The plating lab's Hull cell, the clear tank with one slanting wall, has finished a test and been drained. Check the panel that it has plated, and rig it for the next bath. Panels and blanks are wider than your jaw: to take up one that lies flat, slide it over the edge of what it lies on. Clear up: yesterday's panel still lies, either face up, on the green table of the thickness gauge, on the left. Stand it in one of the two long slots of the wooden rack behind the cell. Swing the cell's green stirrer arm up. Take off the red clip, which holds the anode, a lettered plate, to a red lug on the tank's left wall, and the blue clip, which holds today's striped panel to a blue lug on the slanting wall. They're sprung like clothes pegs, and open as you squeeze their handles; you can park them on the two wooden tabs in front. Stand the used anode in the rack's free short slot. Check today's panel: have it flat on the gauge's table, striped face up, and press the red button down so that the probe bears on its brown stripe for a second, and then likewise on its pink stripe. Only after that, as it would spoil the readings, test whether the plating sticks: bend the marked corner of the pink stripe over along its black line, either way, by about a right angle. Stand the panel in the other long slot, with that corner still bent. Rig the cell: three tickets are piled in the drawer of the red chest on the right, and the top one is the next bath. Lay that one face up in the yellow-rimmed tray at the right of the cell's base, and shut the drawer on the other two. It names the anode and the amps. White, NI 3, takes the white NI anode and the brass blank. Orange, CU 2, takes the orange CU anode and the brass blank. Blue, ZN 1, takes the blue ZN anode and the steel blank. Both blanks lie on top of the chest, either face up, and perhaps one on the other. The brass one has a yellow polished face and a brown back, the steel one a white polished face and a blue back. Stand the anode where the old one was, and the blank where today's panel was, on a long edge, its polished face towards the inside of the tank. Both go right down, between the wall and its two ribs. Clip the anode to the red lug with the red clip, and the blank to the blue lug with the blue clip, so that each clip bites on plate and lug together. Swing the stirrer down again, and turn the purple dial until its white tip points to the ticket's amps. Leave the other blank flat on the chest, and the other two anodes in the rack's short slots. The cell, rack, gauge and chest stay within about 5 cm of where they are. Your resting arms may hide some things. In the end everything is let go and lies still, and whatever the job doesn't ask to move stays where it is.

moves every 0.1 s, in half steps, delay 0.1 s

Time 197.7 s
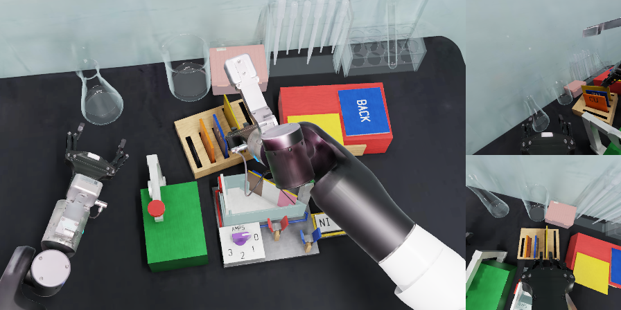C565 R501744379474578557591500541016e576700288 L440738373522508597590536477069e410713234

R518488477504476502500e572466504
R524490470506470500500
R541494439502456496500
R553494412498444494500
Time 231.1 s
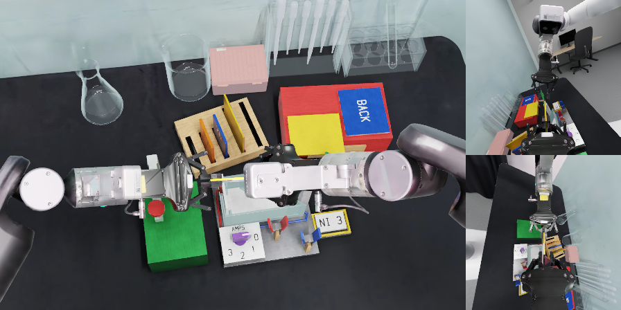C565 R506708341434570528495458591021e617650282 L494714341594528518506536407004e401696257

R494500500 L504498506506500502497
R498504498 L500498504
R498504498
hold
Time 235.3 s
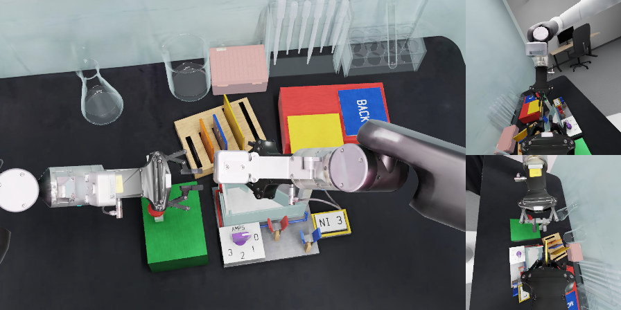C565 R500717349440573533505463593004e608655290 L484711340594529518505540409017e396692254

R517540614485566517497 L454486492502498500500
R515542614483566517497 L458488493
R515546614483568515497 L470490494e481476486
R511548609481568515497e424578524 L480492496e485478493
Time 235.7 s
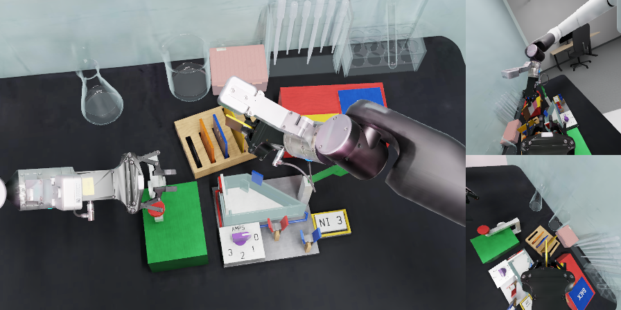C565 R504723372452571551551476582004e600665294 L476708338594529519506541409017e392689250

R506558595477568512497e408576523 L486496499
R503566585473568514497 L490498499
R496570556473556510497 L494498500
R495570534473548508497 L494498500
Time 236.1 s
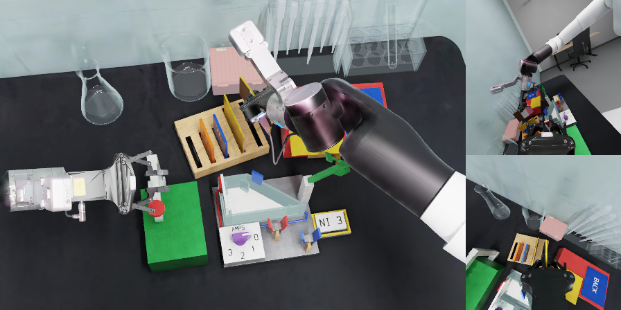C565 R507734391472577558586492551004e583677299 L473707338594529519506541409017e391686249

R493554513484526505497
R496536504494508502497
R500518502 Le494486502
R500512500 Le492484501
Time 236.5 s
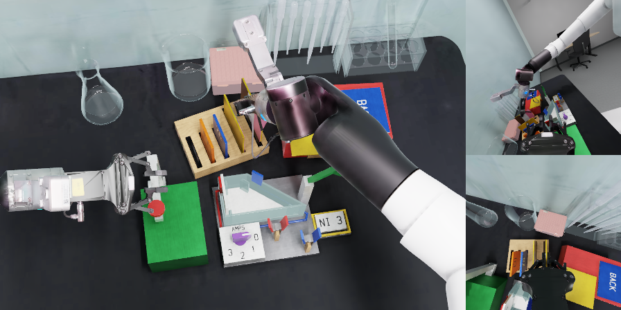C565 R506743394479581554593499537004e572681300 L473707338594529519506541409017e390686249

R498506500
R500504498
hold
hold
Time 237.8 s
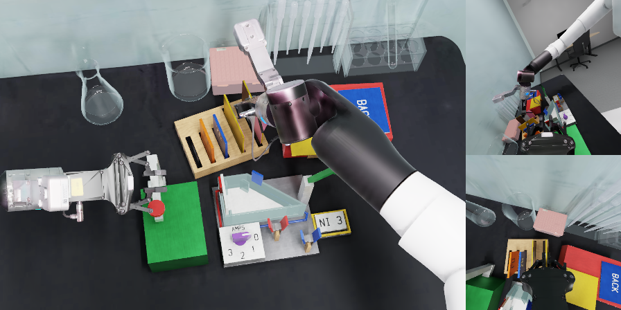C565 R506745394480581554593499537004e571681299 L473707338594529519506541409017e390684249

R496512498
R498510498
R498506500
hold
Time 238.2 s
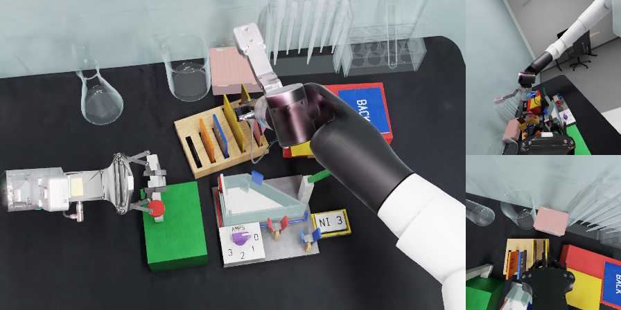C565 R506747394479581554593499537004e571682299 L473707338594529519506541409017e390684249

hold
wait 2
R498508500498500500497
R498518502496500500497
R500520502
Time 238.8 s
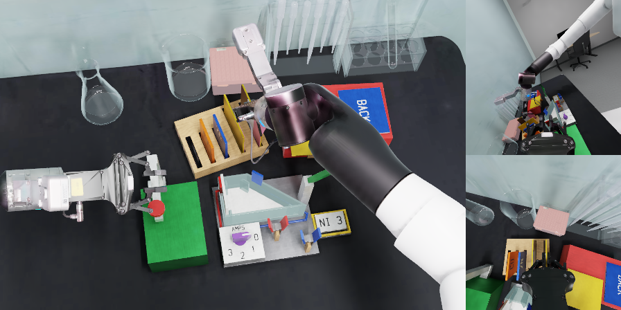C565 R506749394479582554593499537004e570682299 L473707338594529519506541409017e390684249

R500518502498500498497
R500512502
R498506500
hold
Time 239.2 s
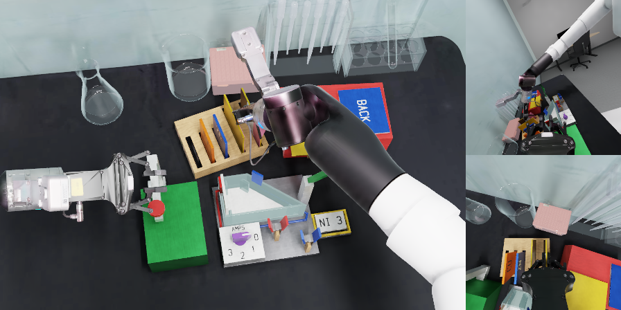C565 R506752394480583553593499537004e567682299 L473707338594529519506541409017e390684249

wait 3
R500500500498500500514
R500500500498500500514
R500498500500500500511
hold
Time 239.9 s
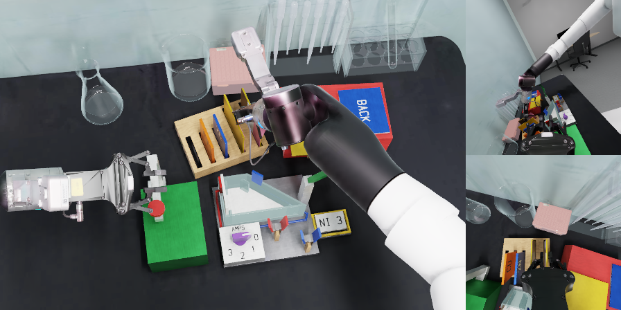C565 R505752394480583552593499537015e567682299 L473707338594529519506541409017e390684249

hold
hold
hold
R502484498
R504468494
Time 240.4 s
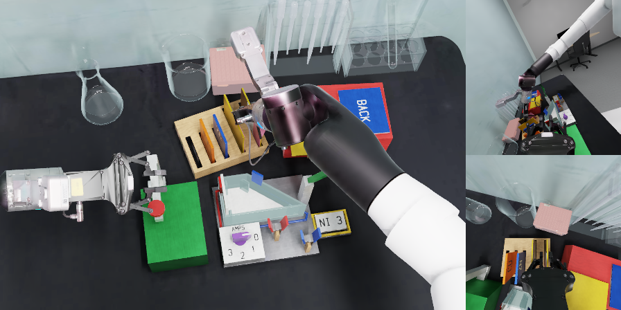C565 R506752394480583552593499537016e568682299 L473707338594529519506541409017e390684249

R507448491500502506500
R509440489497504512500
R530430482494512530500
R544424475492520546500
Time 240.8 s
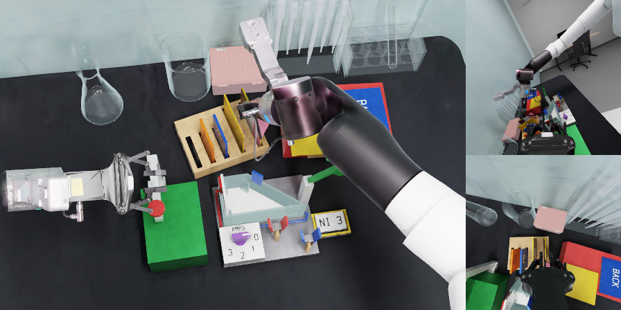C565 R507742391476583551594506534016e575682298 L473707338594529519506541409017e390684249

R571432472490528555500
R577440464487530561500
R590462459487532561500
R596482456487532561500
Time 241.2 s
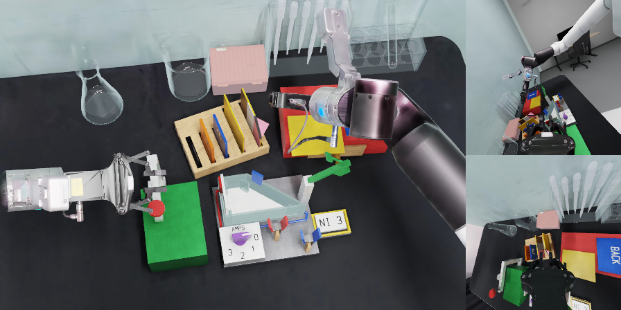C565 R519727386454572551588546514016e597687288 L473707338594529519506541409017e390684249

R597516446489530561500
R599538442493530562500
R593572435495530562500e567540369
R585592437499528562500e540542377
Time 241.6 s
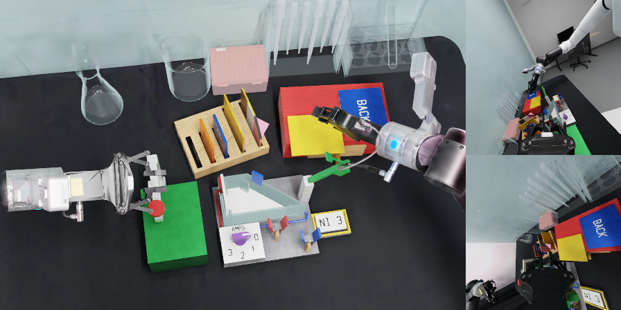C565 R537728377436548560558582495016e615694268 L473707338594529519506541409017e390684249

R559604445501524558500
R542606457504522552500
R510586475509518543500
R493574489509514535500
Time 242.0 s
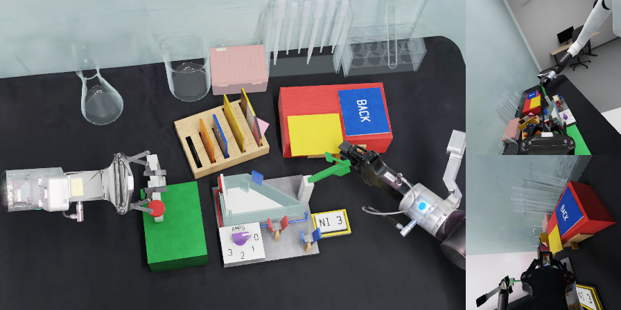C565 R548744368433517573519598494016e617703251 L473707338594529519506541409017e390684249

R480548500508508527500
R478536504507506519500
R484516505505502510500
R490508505504502506500
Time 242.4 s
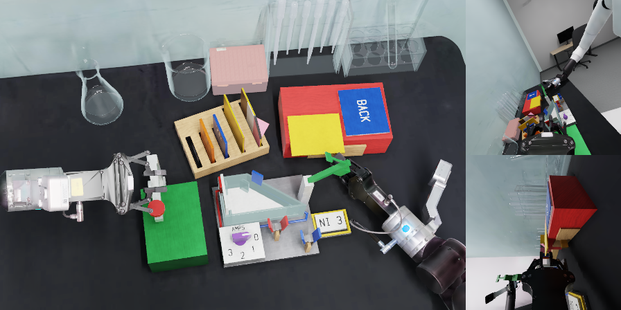C565 R545753368436502577502600499016e608712251 L473707338594529519506541409017e390684249

R496500504
R496500500
hold
hold
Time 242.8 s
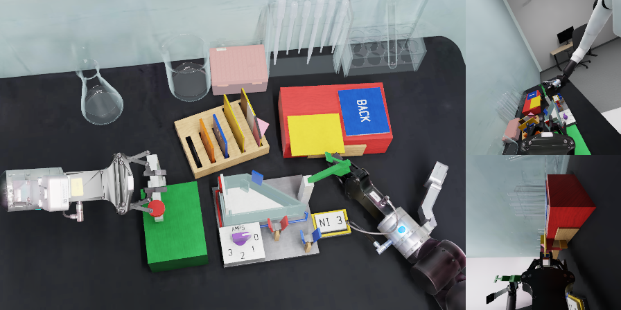C565 R544753369437500577500600500016e606713252 L473707338594529519506541409017e390684249

R487498513
R476500526
R469498532
R472498530500498500500
R482498519
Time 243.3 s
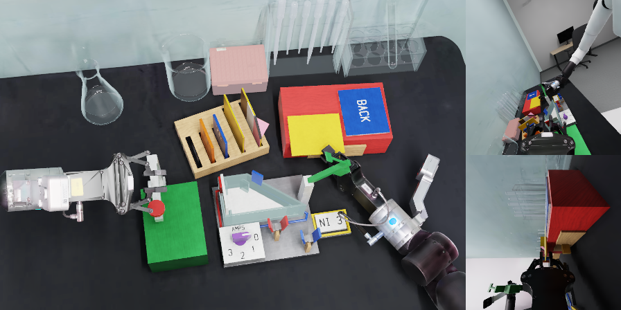C565 R540753373437499577500600501016e602714255 L473707338594529519506541409017e390684249

R491498511
R496502504
R496502500
hold
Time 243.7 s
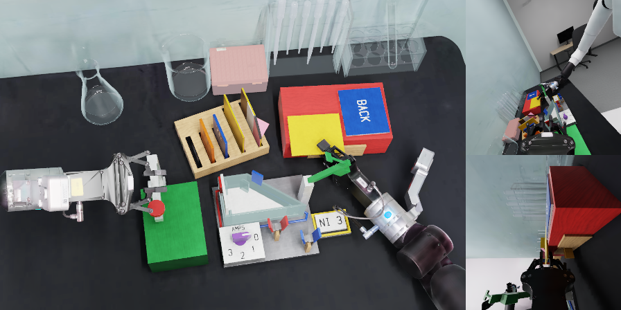C565 R539753375437499577500600501016e601714258 L473707338594529519506541409017e390684249

hold
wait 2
R498500500498500498484 L500500500500500498505
R498500500498500500484 L500500500500500498505
R502498500500500500492
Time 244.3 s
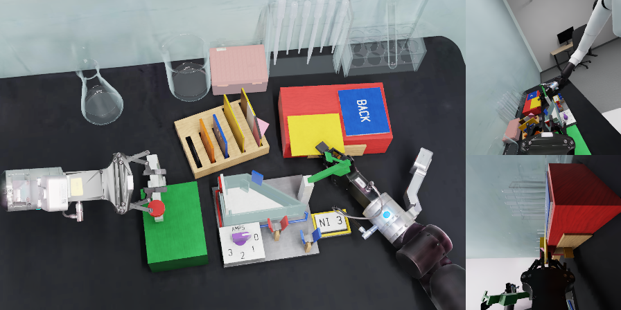C565 R538753375436501577501600500007e601714258 L473707338594528519506541409019e390684249

hold
hold
hold
R500494500 L506498496494498498500
R502488498 L508494495489496493500
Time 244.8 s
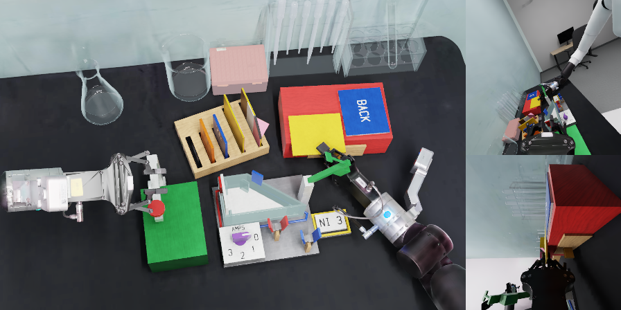C565 R538753375436501577501600500004e601714257 L473707338594528519507540409021e390684249

R512470499506496504497 L513488491481496488500
R524456498509494507497 L515486489475494486500
R537418495519492508497 L519482485467492483500
R541382489527490508497 L521480484461492481500
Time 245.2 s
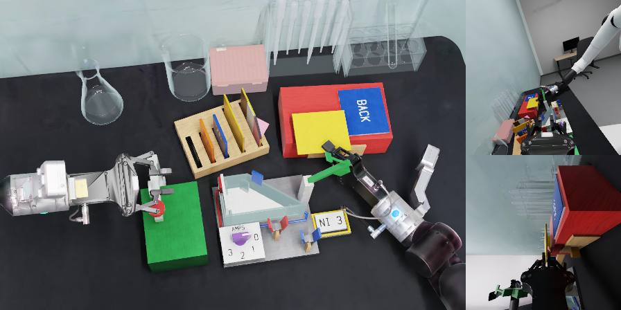C565 R541746374433495574497600504004e604712257 L476704336595522520514524404021e389685248

R524364474536492507497 L520478482460496479500
R505364460540494503497 L520478482458496477500
R473376438542492499497 L519476484458498477500
R456386424546492498497 L519476484458498479500
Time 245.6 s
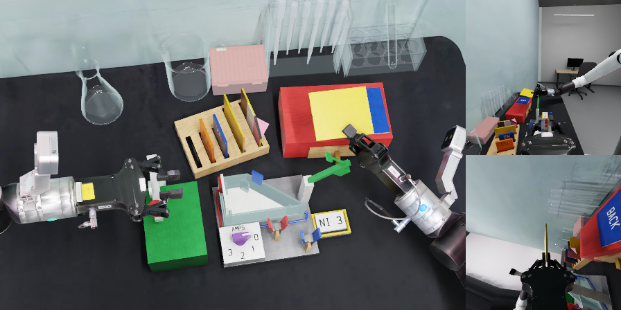C565 R544720368430474567493595529004e612708253 L480699333598512518519492402021e389685247

R433410408544486496497e508502471 L519476484458498479500
R422430399543482493497e502506476 L519476484460498477500
R412450397541482491497 L517478485460498479500
R404464394539480491497 L517478485460500479500
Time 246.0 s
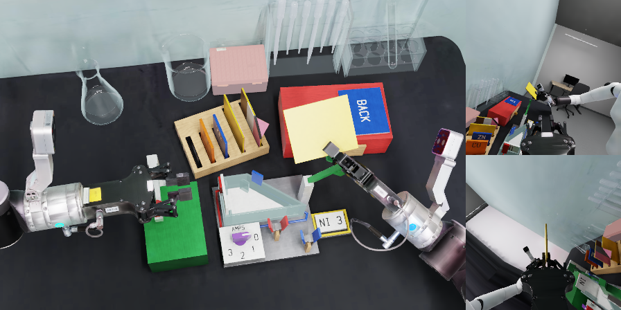C565 R531703349423459548493582557004e614707248 L483694330598501518517459410021e389687245

R404476398535480491497 L513484487471500484500
R405480404533482491497 L511490491481500490500
R431484434523488494497 L507492493486500495500
R457486460514492499497 L504494496492500495500
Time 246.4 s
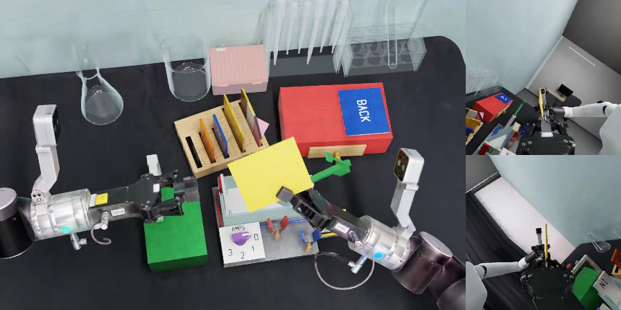C565 R513699330414456528490566574004e613709248 L486691329598495519512441420021e389688244

R479492482508498501497 L502496498
R489494491 L502498498496500498500
R494496498
hold
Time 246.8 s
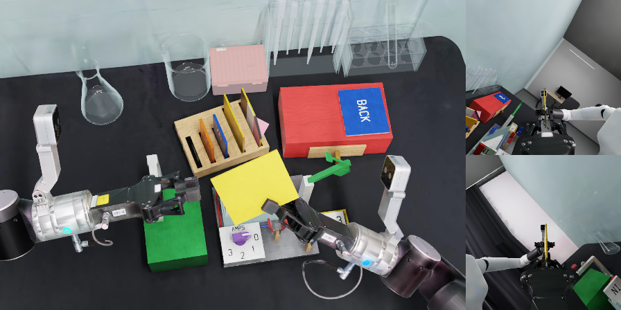C565 R509698326414455524489563577004e612710248 L486691328598494519511438422021e390688244

hold
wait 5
L518498503
L537496509498500504500
L548492508
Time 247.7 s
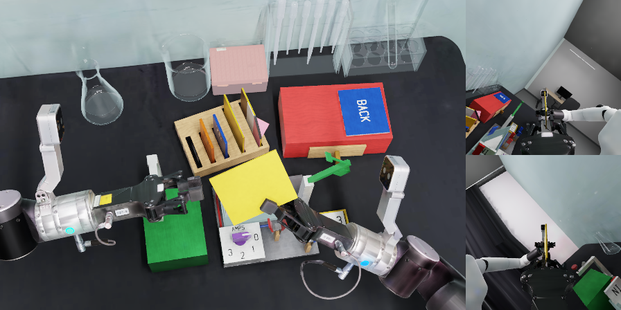C565 R508698326414455524489563577004e612710248 L488691329598495520512437423021e390688245

L546490506
L530496502
L516498499
L506500500
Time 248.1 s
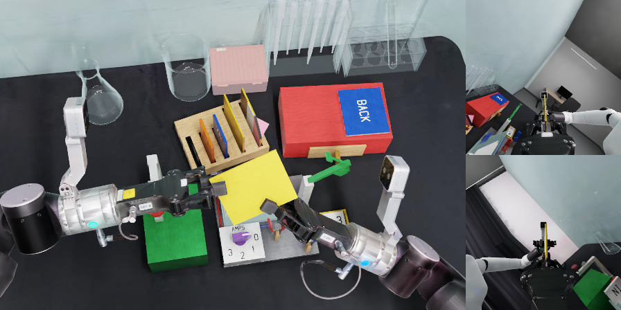C565 R508698326414455524489563577004e612710248 L495690330598495520512437423021e393691248

hold
hold
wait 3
L500500500500500500478
L500500500500500500478
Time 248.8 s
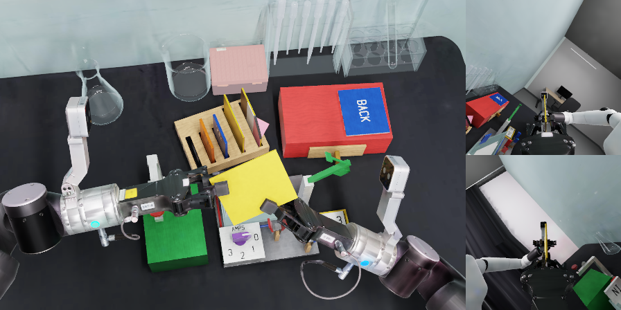C565 R508698326414455524489563577004e612710248 L496690330598495519512437423017e393691248

L500500500500500500487
hold
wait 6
R500500500500498500519
R500500500500498500519
